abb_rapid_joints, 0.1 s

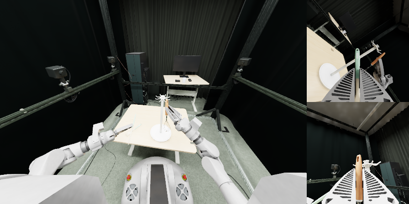R joints -88 -10 -1 -93 34 28 53, 349 -77 377, 64 63 44, 73 -68 -8, 19. L joints 92 19 -29 -107 -50 59 -59, 287 181 274, 58 -81 -4, -42 -35 84, 11. Base. Camera -120 24 732, 84 0 -54, 0 -100 -1
T_ROB_R: MoveAbsJ [-87.6,-10.3,-1.0,-93.4,33.9,28.2,53.2], vmax, fine, tool0;
T_ROB_R: g_MoveTo 19.1;
T_ROB_L: MoveAbsJ [92.0,19.3,-29.3,-107.1,-50.3,59.3,-58.9], vmax, fine, tool0;
T_ROB_L: g_MoveTo 10.7;
Set_base [0.0,0.0,0.0];

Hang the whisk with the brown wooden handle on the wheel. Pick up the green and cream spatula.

T_ROB_R: MoveAbsJ [-87.5,-10.3,-1.1,-93.4,33.9,28.4,53.2], vmax, fine, tool0;
T_ROB_R: g_MoveTo 0.0;
T_ROB_L: MoveAbsJ [92.3,19.9,-29.1,-107.0,-50.7,58.9,-58.6], vmax, fine, tool0;
T_ROB_L: g_MoveTo 0.0;
